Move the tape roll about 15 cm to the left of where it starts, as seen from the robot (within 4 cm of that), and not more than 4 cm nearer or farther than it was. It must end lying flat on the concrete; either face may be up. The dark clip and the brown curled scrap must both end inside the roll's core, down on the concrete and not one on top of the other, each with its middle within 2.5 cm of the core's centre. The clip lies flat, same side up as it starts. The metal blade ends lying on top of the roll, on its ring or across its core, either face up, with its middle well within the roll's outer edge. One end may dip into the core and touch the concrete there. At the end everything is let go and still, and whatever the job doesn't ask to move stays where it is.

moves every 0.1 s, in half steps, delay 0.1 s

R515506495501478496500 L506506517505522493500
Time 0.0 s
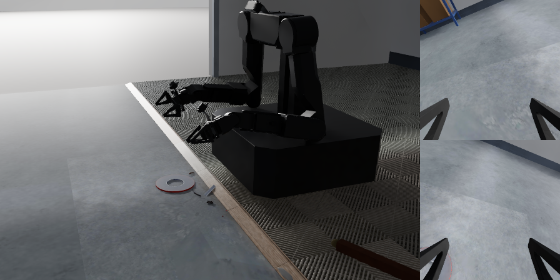C520 R441641739413537468457472586100e545634801 L480640632412537469479530593099e599633649

R529510489503454491500 L512512536507542488500
R539520510512436490500 L521516529500558483500
R545526510515424488500 L521520546502572477500
R543538510519422488500 L521530542496576475500
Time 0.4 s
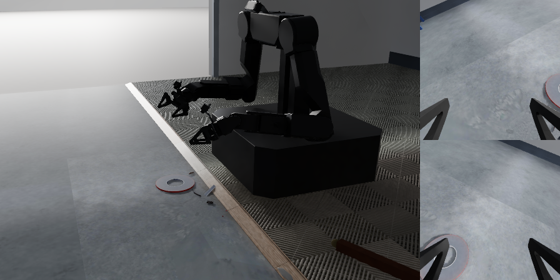C520 R451643734440543433421477557100e536626815 L484644643413549510524523594099e600626634

R534546506521424489500 L512530530494574476500
R523544506522426491495 L513538522490572475495
R524548509522424491495 L513544524490572475495
R520552514525424494491 L512546519487572478491
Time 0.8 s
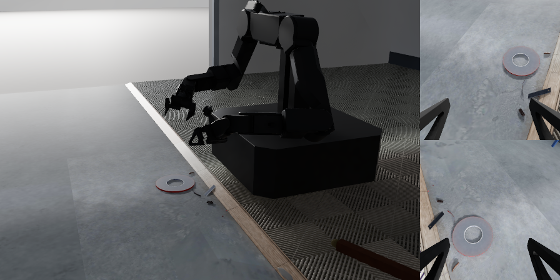C520 R462650732490553416402480499095e516612825 L489650653441562551575519563095e590614615

R515552516527426497492 L510546514484572479491
R514550514526428499491 L508550507479572482491
R515550512526426503493 L505548510480572486494
R519550511526424505491 L503542520483574489491
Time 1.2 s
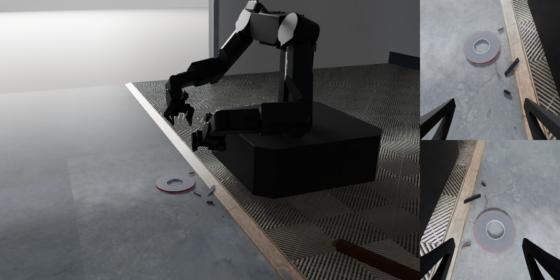C520 R468659732534565432420482443081e493602818 L493660653482576563598513513082e567603607

R522552510525422507494 L505542538482578491493e352418492
R520560514523422513491 L508544531478580496492e352414508
R523562506520420514493 L512554515473584499495
R525564501518418515491 L517556519477580498491
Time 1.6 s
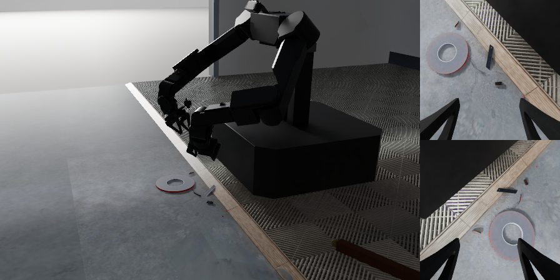C520 R472670735556576468465487407068e475590803 L495669658518584552590508456071e542590608

R516566502517420519494 L514558520480582503494
R512570507513422522491 L510558514481582506491
R510576508511422523491 L506560507482580508493
R507586509508424524491 L504564506486580510491
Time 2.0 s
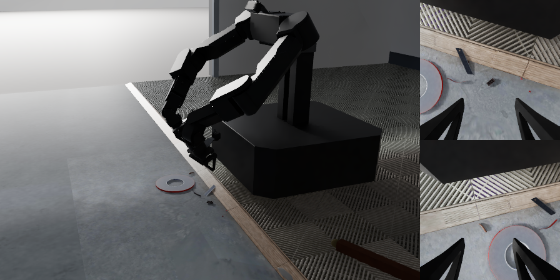C520 R476684736551586506525492403055e469590785 L498681661536590525549504413058e524585618

R505594504503424527491 L505566504488580510493
R502598505501444520492 L501574503490578511491
R505602510502464513500 L497578501491576512494
R500592517505484510500 L500582500493558506500
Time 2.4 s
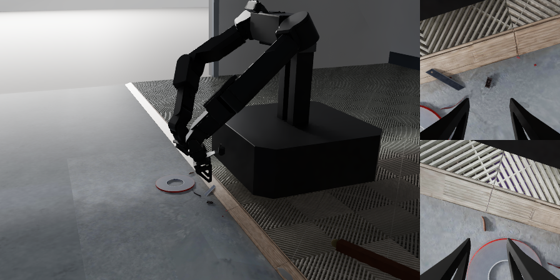C520 R477702734531593521564496423044e471595771 L497695661533594498492501400047e517589630

R498570516507498505500 L510584502496540501500e511566551
R486542508505502504500 L515580499496520499500e527574537
R487524506 L519572511503496497500
R490512505 L499542508
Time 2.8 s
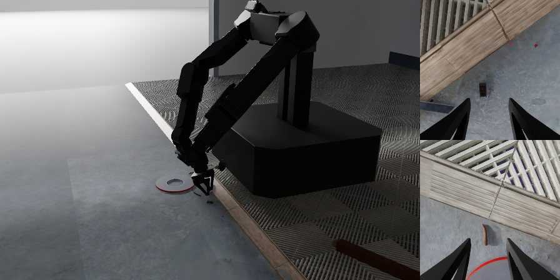C520 R477712736530593523564499423044e475602766 L500709660533594490474499403047e517597638

R497506503 L488520509
R500504500 L494508511
R501504498 L500508513e509514505
R501504498 L502508518e509514505
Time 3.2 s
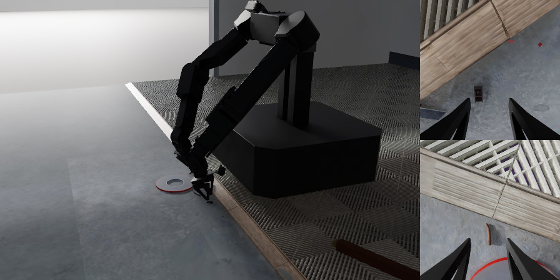C520 R477712737530593523564499423044e475602765 L497711659531594488474496404047e518600641

R501504498 L508508520
R502504501 L508506514
L506506513
L506504513
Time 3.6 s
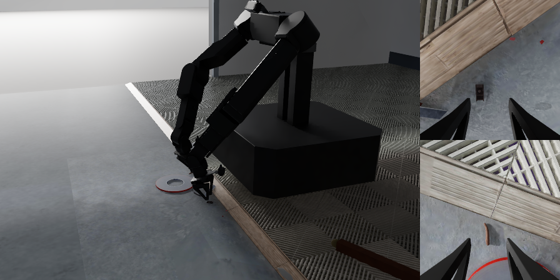C520 R477712736529593524564499424044e476602765 L498712660531594489475498403047e518601641

L502504511
L499500508
L499500504
hold
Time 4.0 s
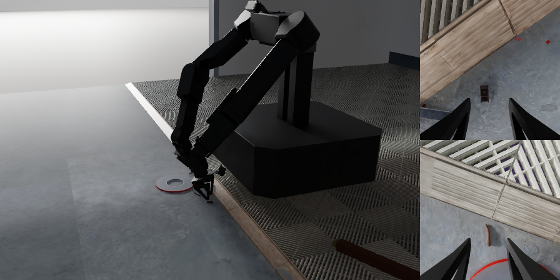C520 R477712737529593524564500424044e476602765 L498712661531594490475498403047e519602641

hold
L506502507501496498500
L512504513501494498500
R502506501500494500500 L512510513
R503512503500488500500 L508514514
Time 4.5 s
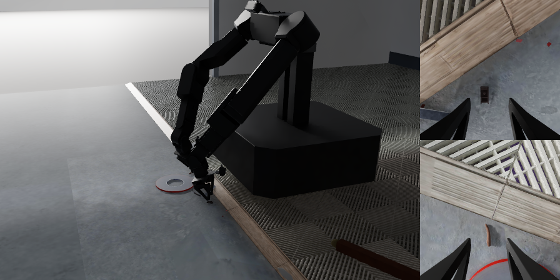C520 R477713737528593525566500425044e476603764 L499713661532594490477498403047e519603642

R506516502500494500500 L503514510
R506516502 L499514504e509516510
R501516503 L499514497e511516506
R497516501 L501516496
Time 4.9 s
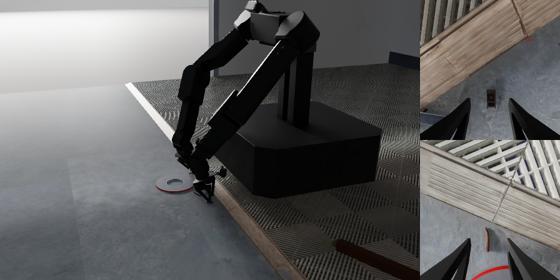C520 R478716737528593525568500427044e477604763 L500716663532594492477499403047e520605644

R497516501 L499516497
R499514502 L494514498
R499512502500500500495 L496512499497498501495
R500510500500500500495 L499510497497500501495
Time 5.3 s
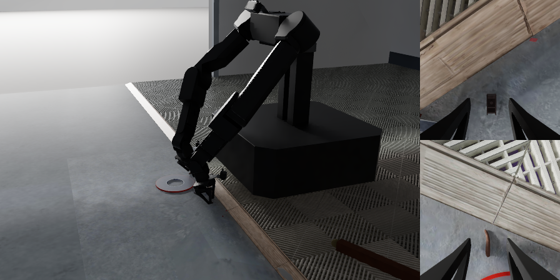C520 R477718737527593525568500427043e479606761 L500718663533594492477499403046e521607646

R499506502500500500491 L499504497499500502491
R500502500500500500491 L499502497499500502491
R499500502500502500491 L499500497500502500491
R503500499500500500491 L501500498500502500491
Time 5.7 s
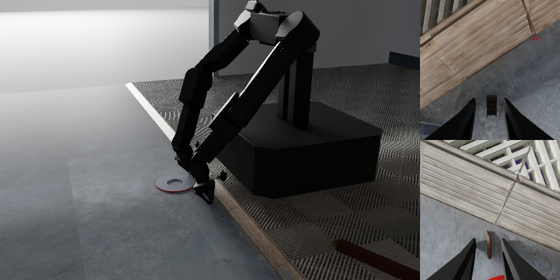C520 R477719737527593525568500427030e480607760 L500719663532594492478499403033e521608647

R503500499500500500491 L499500496498500499491
R505500498499500497491 L499500496498500499491
R505500498499500497491 L499500497500500500491
R502500501500500500491 L498500499500500500491
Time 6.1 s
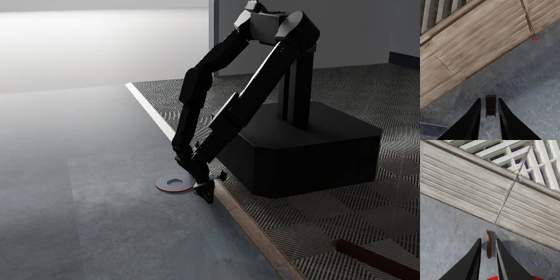C520 R477719737527593525568500427014e480607760 L500719663532594492478499403017e521608647

R502500501500500500494 L498500499500500500492
R503500499500500500495 L500500500500500500494
R502500501500500500495 L499500502500500500495
L499500502500500500495
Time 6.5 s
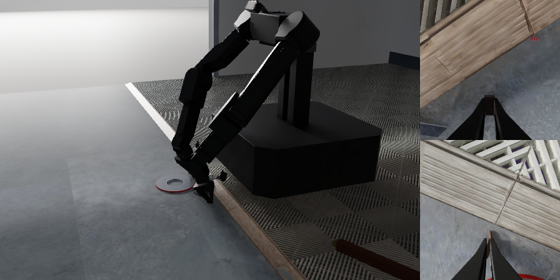C520 R477719737527593526568500427004e480607760 L500719663532594492478499403011e521608647

L499500502500500500495
L499500502500500500506
R499484496500506500506 L494486504500494500500
R500468489500512500500 L488474509500486500500
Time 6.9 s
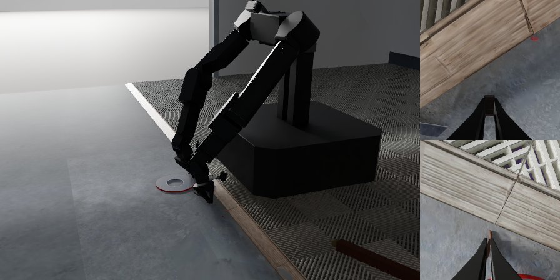C520 R477719737526593526567502426004e479607761 L499719662532594490480497402011e521608647

R498462470496536499500 L476472519504458501500
R480462467496562501500 L466474524506434502500
R467470467497576503500 L459482513501424503500
R472478466497582501500 L461488507499418502500
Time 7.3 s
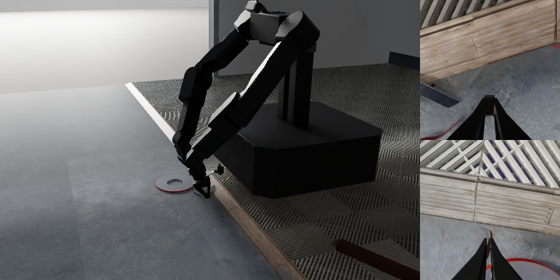C520 R478714730535593514535501406004e479606763 L494714667533594505520498402011e521608646

R479484465497582501500 L467494515502416501500
R485494471500584500500 L473498528504418499500
R483496470501586498500 L469498527504416499500
R479496469498586499500 L466496522503416499500
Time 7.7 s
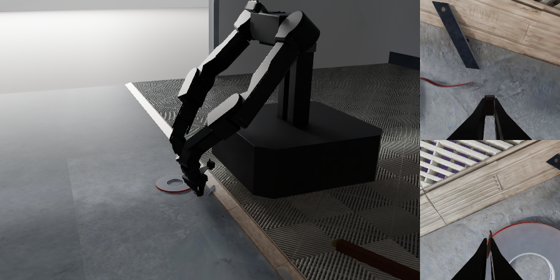C520 R477712722536593492477501403004e482610768 L487713670522595522572499431011e523610647

R482500468498580499500 L467496520503416499500
R489502466497572497500 L468498524504416499500
R491514473497548497500 L470500525506416500500
R496524475497526497500e522520476 L471500526506414500500
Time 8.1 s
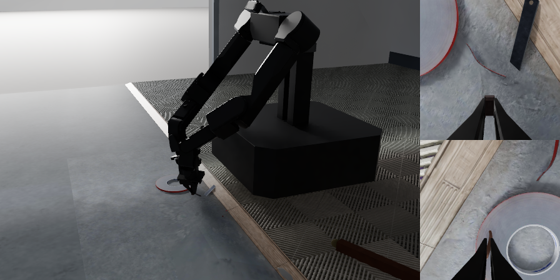C520 R474712717528593478438500422004e487615772 L480713673507596528597500477011e526613648

R497524490501512498500 L471500526506414500500
R501518498501508498500 L467498531510416502500
R497510508 L462494535511422506500
R497504508 L453490534508426507500
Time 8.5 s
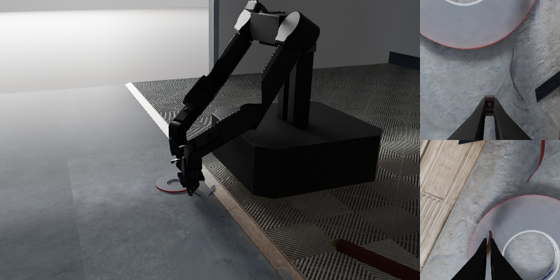C520 R474716715527593475432500427004e489617769 L475715676488596526590499544011e537623652

L463500527507452505500
L471510521507476505500
L486514503502490501500
R496500499 L488506491
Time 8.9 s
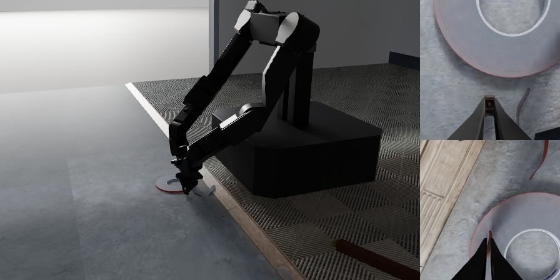C520 R474716715527593475432500427004e489617769 L473719682481595526577498563011e541627658

L480494486
L486494486
L488494487
L488494487
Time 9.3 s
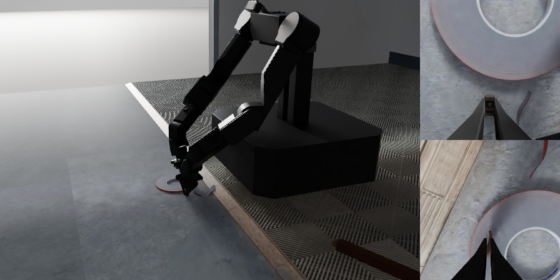C520 R474716715527593475431500427004e489617769 L472719682480594527577498564011e539626658

L488494487
R496498501 L488492487
L488492487
L487492489
L485492488
L487492489
L488492487
L485492488
L485492488
L483490483
L483488483
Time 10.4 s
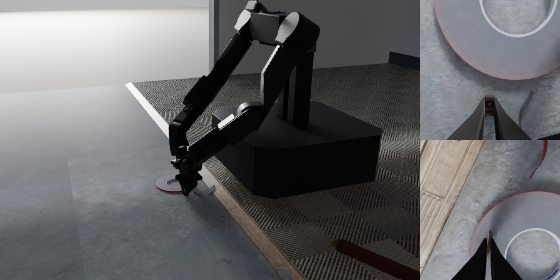C520 R474716715527593475431500427004e489617769 L471719681480594526577498564011e539625658

R500502500 L486494486
R500504500 L493500491
R500502500500500500518 L501504492498500499518
R503498497500500500518 L499500496498500499518
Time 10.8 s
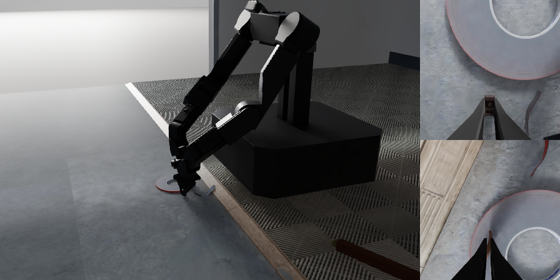C520 R474717716527593475431501428010e489617769 L470718680480594526576499565016e537624657

R495484496502492501512 L498476495498502499512
R487470495501484503500 L497452497
R465468496503458514511 L489420479505496510512
R451468493507436522511 L510412450503496510512
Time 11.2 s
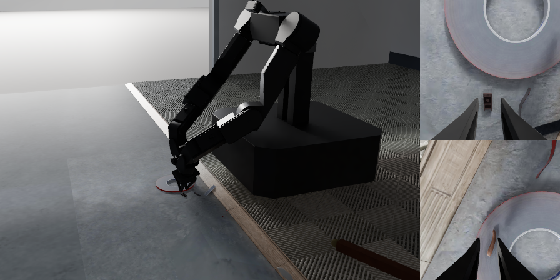C520 R473714716529594480441501419026e487615767 L470710682483595527579496562032e542627656

R446478508511426528518 L529430398498494510518
R452484504509420529513 L535442375498494510513e579510429
R462490505505420527517 L544464367496494505514e566496420
R462492505503420527512 L553484368493498502508
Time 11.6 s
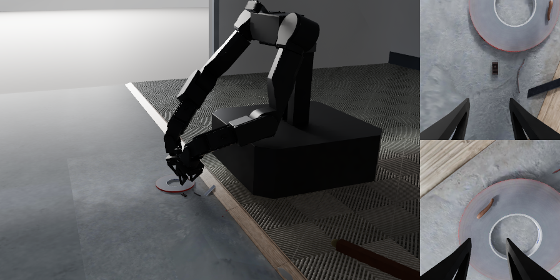C520 R463712717517599497483500401045e481609762 L475699666480594527577498563050e554630650

R459492513499420527518 L549496407500498500508
R452494525497422526513 L541500430500498500505
R457500531495430524521 L524500464
R461502526492434521515 L514500484
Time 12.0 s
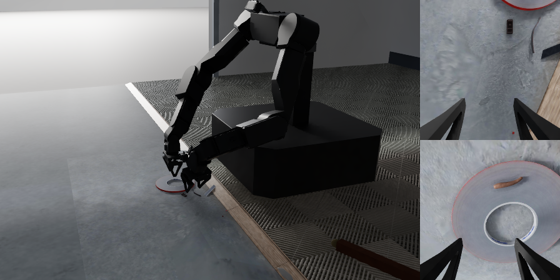C520 R454711717497600497540498408068e477604762 L482698649480595525577499563059e560628640

R473512520495456513515 L509500499
R478520524500480506508 L509500499
R483522524503492503500 L509500499
R487520523505500504500 L509500499
